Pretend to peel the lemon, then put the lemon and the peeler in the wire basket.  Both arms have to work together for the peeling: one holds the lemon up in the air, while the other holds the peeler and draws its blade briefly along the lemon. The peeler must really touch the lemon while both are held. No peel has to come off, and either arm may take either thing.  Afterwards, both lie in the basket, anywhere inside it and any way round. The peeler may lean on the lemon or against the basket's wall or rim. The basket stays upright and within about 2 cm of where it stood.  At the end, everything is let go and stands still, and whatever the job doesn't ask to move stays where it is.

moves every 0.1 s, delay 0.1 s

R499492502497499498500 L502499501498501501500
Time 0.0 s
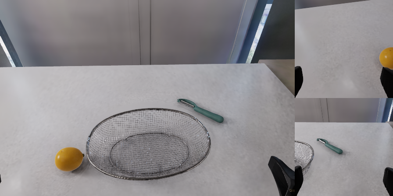C539 R567578300492526596600503507100 L422586298497539592599513498100

R497484504493498495500 L504497501495503501500
R495471510489496492492 L507495503492505502500
R494464515486495489492 L509491505490506502500
R492464522485493488490 L511489507489508503500
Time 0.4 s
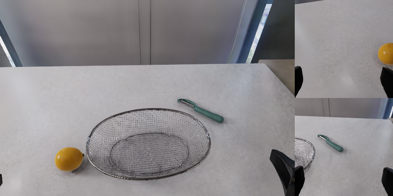C539 R565571302491538592599499510093 L423586298499547588599514494100

R492467526484492487494 L513490509488509503500
R495479519489494490500 L510492507492506502500
R494483523490494491495 L510493508492506502500
R493485528488493492495 L511494509491507502500
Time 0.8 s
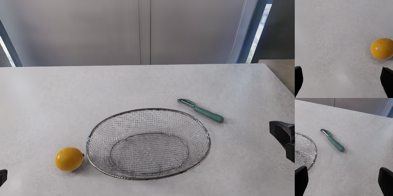C539 R563562310489552585598489519085 L426584300504557582598515484100

R494486525490494493500 L509495508493506502500
R493488528490493493494 L509495509493506502500
R492491533489493493494 L510497511491507503500
R493493530490494494500 L510496510492507502500
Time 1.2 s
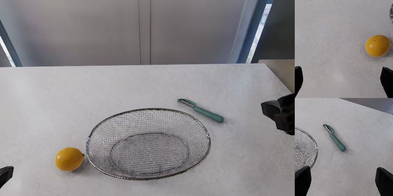C539 R560558319488564576595484528077 L429583302508565575596516477100

R492496533490493494494 L511496511493507502495
R490499536489492493495 L512498511492507502495
R490500534490492494500 L511499511492506501500
R490504534490492494494 L512500512492506502500
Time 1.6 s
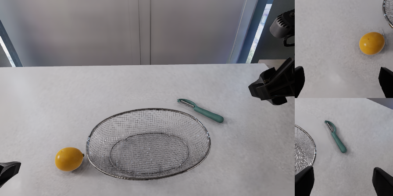C539 R557558331488574566591482537072 L432583305511572568594515468095

R490508536490491494494 L513501512492507502500
R490508535490491495500 L512501512493507502500
R489512535490491495495 L512502513493507502500
R489516535490491495495 L513503513492507502500
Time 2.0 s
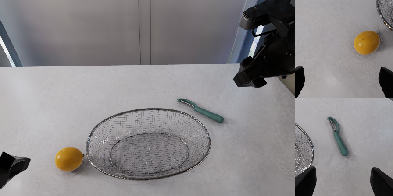C539 R555562343487582555586482548065 L435585309514578561591514461095

R489518535490490495500 L514503513492507502500
R489522533490490496494 L515504512492507502500
R489524532490490496494 L515506512492507502500
R489527531489490497500 L515507512492507502500
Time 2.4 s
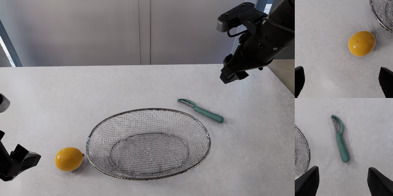C539 R551570354486589543579484559057 L439587313516584552587512453095

R492518521493493498500 L511504509495506501500
R492520519493493498495 L511505508495506501500
R491524520493492498495 L513506509494506501500
R490530524491491498500 L515509511492507501500
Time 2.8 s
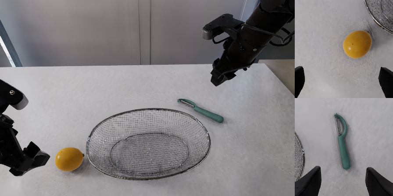C539 R548578362486593534574487566053 L442590315517588544584510447095

R493523517493493498500 L512506509494505501500
R493524514493493499495 L512506508495505501495
R493524514494493499495 L512507507495505501495
R492525514494493499500 L512508507495505501500
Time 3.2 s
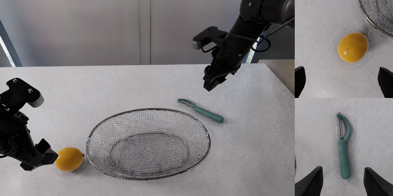C539 R546587368485596525568492572048 L445593318518591537581508442091

R493523511494493499500 L510507506495505501500
R495515508496495499500 L509504505497503500500
R496512506497496500500 L508503504497503500500
R496509505498496500500 L508502503498502500500
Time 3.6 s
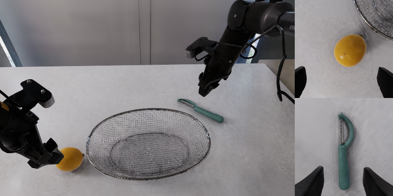C539 R545595371485597518564495576048 L446595319517593532579507439091

R496509504498496500500 L507502503498502500500
R497508503498497500500 L506502503
R497507502498497500500 L505502503498502500500
R497506503498497500500 L506501503
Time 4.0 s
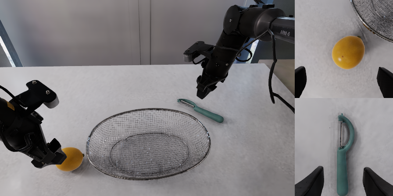C539 R544598373485598516562497578048 L447596320517594530578506437091

R496506503498497500500 L506501503498502499500
R496505502 L506501502
R497502501 L505500502
R498500500 L504500502
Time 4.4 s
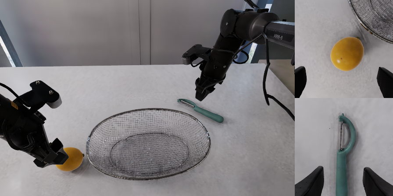C539 R544601373485598514561498579048 L448597320518594529577505436091

R498498500 L503499502
R498498500 L503499502
R498498500 L503499502
R499498500 L503499501
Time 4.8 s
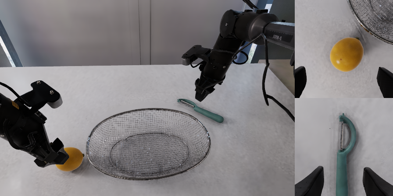C539 R544601373485598514561498579048 L448597320518594529577504436091

R499498500
hold
hold
hold
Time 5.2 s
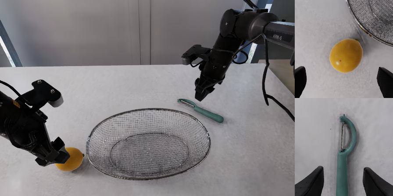C539 R543601373485598514560498580048 L449597321519594528577504436091

hold
R508502494 L503508503500504501500
R517506487499500499500 L505515505499507501500
R520516486 L507523508500508501500
R520523490 L508527510501508501500
R513517497 L506519509502505501500
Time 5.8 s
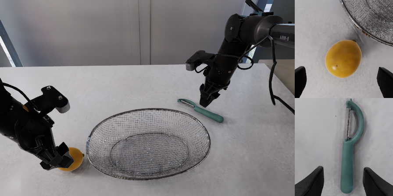C539 R548605368485598510559501581048 L451603322520595525571503430091

R507517502 L504518505501503501500
R503516505 L502517503
R502519505 L501518502
R502518503 L500514501
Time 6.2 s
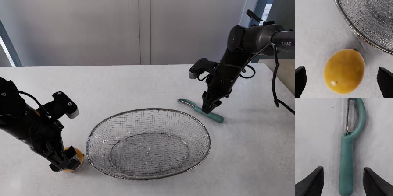C539 R549610368485598512559499581048 L453608324520595525569504428091

R502517502 L499512500
R502515502 L499511500
R501514502 L499511499
R501513502 L499510499
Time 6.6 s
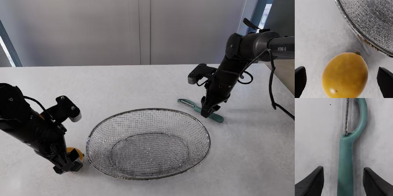C539 R549614368485598512560499580048 L453611325520595525569504428091

R501513502 L499509499
R501513502 L499509499
R500512501 L499509498
R500509501 L499507498
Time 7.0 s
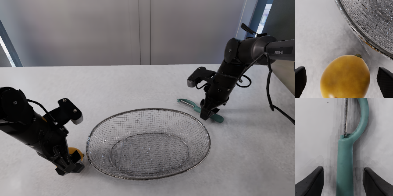C539 R549617369485598512560499580048 L453613325520595525569504428091

R500506501 L498504498
R501504501 L498503498
R501504501 L498503497
R501504501 L498503497
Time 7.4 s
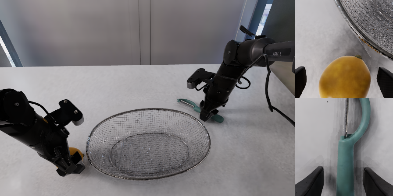C539 R549618369485598512560499580048 L453614325520595525569504428091

R501503500 L498502498
R501502500
hold
hold
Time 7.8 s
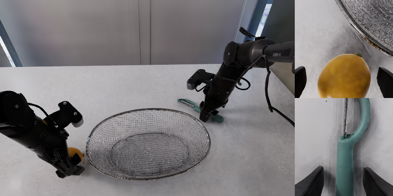C539 R549618369485598512560499580048 L453615325520595525569504428091

hold
R500500500499500500460 L500500500500501500460
R500500500499500500460 L500500500500501500460
R500500500500500500466 L500500500500500500460
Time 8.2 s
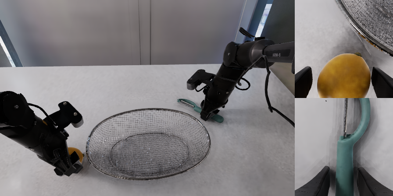C539 R549619369485598512560499580027 L453615324520595525569504428067

R500499500500500500479 L500500500500500500467
R500499500500500500479 L500500500500500500471
R500499500500500500479 L500500500500500500471
L500500500500500500471
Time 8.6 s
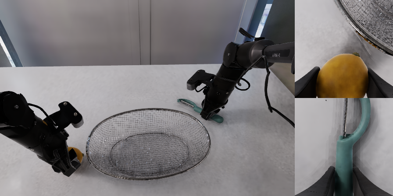C539 R549619369485598512560499580021 L453615324520595525569504427055

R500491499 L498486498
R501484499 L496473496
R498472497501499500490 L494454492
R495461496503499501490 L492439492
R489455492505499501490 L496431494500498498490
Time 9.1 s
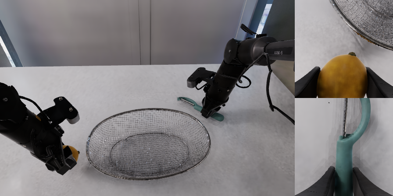C539 R549615368485598512559499580021 L452606322521595524568503427045

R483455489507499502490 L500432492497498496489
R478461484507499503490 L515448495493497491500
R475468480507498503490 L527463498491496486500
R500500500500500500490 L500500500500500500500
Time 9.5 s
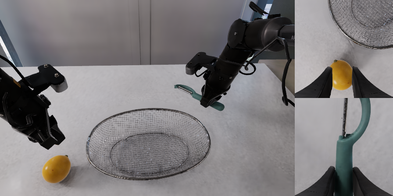C539 R543600364482597519557495582021 L456585321528594521569495428025

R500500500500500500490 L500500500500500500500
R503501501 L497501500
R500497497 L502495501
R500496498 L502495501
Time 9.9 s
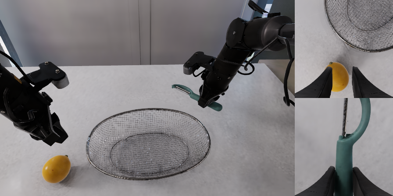C539 R543601364482597518557495582021 L455587321527594520569495428025

R500496498 L501495501
R500497498 L498499500500497500508
R500498498 L496503498500494501508
L493507497500491502514
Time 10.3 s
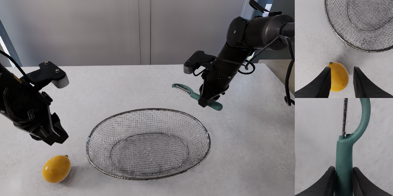C539 R543600364482597519557495582021 L455587321527594521571495430032

L490509496500490503510
L490510496500490503515
L490509496501490503511
L490509495502489502515
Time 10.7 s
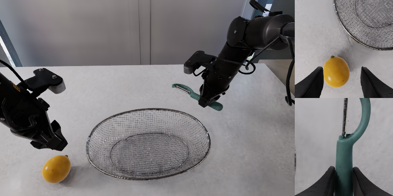C539 R543600364482597519557495582021 L452590319522595522579496439052

L490509495502489502511
L491509496502490502516
L491509496502490502511
L491512496502490502519
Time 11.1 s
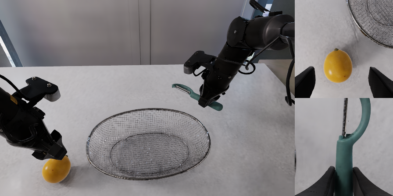C539 R542600364482597519557495582021 L449594317517595524586498448073

L491514497503490502514
L494521500503492502509
L496525503503494501500
L499527505502497501500
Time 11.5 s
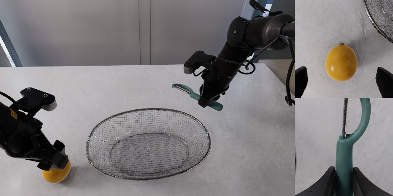C539 R542600364482597519557495582021 L447599316513595527590500457088

L500527505
L501523505
L501516503
L501513503
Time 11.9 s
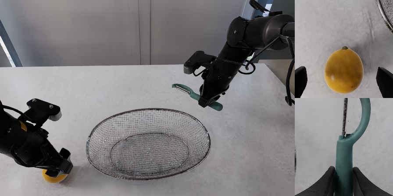C539 R542600364482597519557495582021 L447607318512595529591501459089

L501512502
L501512501
L502512501
L502511501
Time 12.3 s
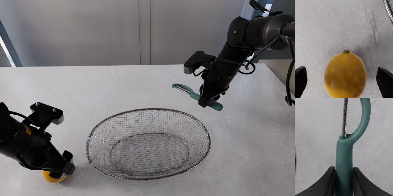C539 R542600364482597519557495582021 L447611318512595529591501459089

L502511501
L501509500
L501506499
L501504499
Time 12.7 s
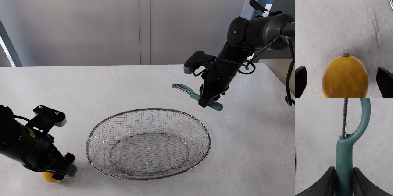C539 R542600364482597519557495582021 L447613319512595529591501459089

L501503499
L501503498
L501503498
L500502499
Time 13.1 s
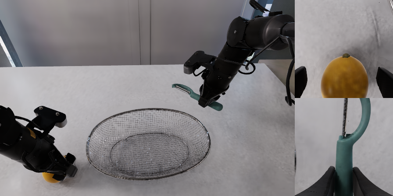C539 R542600364482597519557495582021 L448613319512595529591501459089

hold
hold
hold
L499503498500500500490
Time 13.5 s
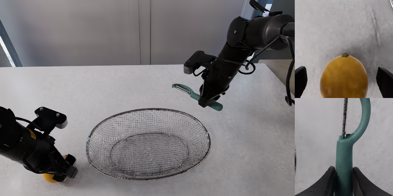C539 R542600364482597519557495582021 L448613319512595529591501458089

L498506497500500500490
L498505497500500500460
L498503499500500500460
L499501501500499500460
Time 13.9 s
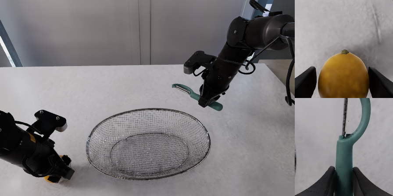C539 R542600364482597519557495582021 L447615318512595529591501458052

L499500501500499500474
L499500501500499500474
L499500501500500500474
hold
R497497498501499501490 L501485501
R493494495 L502470501
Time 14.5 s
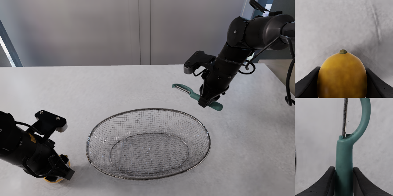C539 R543600363482597519557495582021 L447615317512595528591501458051

R494494496 L502470501
R491492496502499502490 L505463502501499498490
R489491494503498503490 L507458501500499496490
R489490493503498504490 L509455500499499495490
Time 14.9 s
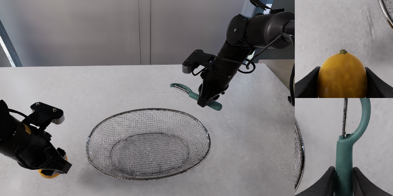C539 R541598361481596519556495583021 L448606317512596526591500458051

R486488492504498505490 L517456499497499492490
R484486492505497505490 L526459498495499489490
R484486492505497505490 L528463498494499487490
R483486490505497505490 L535469501493500485490
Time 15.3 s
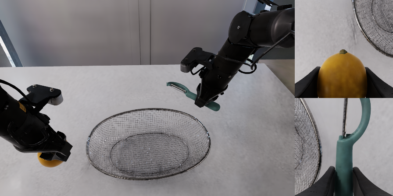C539 R537594357477595521553494584021 L454594317521596521591488461051

R482485489505497505490 L541475503492500483490
R485487491505498505490 L536482505494500485490
R485486490505498505490 L537485506493501485490
R484486488506498505490 L541485508493501483490
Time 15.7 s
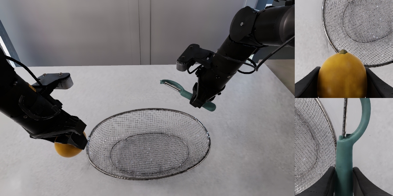C539 R532590352472593524551493586021 L465589318536592514589471465051

R486487490505498505490 L537486508494501485490
R486487489505497505490 L539484510495501483490
R485486487505497505490 L541482511495501482490
R487488489505498505490 L537482510496501484490
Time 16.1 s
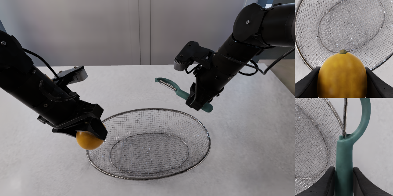C539 R528586347467591527549492587021 L477587323551586509583454469051

R487487488505498505490 L538480511495501483490
R486487487505498506490 L540478512495501481490
R488488489505498505490 L536479511496501483490
R490490491505498504490 L533478511497501484490
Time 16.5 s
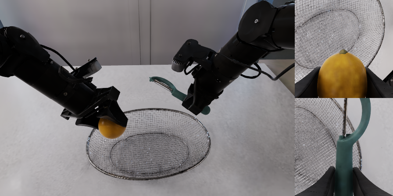C539 R525582342463588529547491588021 L486584327563577505575440473051

R491492493504499504490 L529478510498502485490
R493493494504499504490 L527479509499502486490
R493494496503500503490 L523480507499502487490
R494495498503500503490 L519482504500502490490
